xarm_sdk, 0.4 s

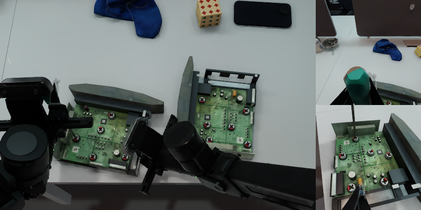R 230 70 64, 33 77 -55, 92 -39 1, 0. L 280 207 260, 95 4 -30, 3 -100 -1, 19. Camera 11 -2 847, 38 2 -93, 0 -100 -2
right.set_servo_cartesian([229.6, 69.6, 63.8, 178.9, -56.6, 68.1])
right.set_gripper_position(0)
left.set_servo_cartesian([280.4, 206.9, 259.7, -178.0, -72.5, 0.1])
left.set_gripper_position(186)

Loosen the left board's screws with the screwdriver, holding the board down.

right.set_servo_cartesian([227.6, 64.1, 53.3, 179.6, -54.2, 67.0])
left.set_servo_cartesian([280.4, 210.7, 266.1, -177.0, -72.5, 0.6])
left.set_gripper_position(0)
